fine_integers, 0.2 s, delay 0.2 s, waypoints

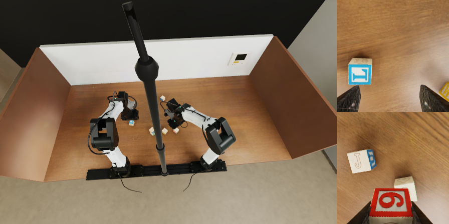R 263 -62 101, 14 18 -97, 56 -83 -7, 30. L 339 208 88, 13 -20 -97, -14 -97 18, 61. Camera -171 0 995, 52 -3 -86, -7 -100 0
26338,-6206,10091,-28662,-8668,-2863,3000,33864,20775,8752,29357,-1887,2104,6126

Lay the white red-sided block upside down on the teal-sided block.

25639,-8448,9788,-28954,-11929,-179,2011,33746,23882,8028,31024,-3601,2452,6218
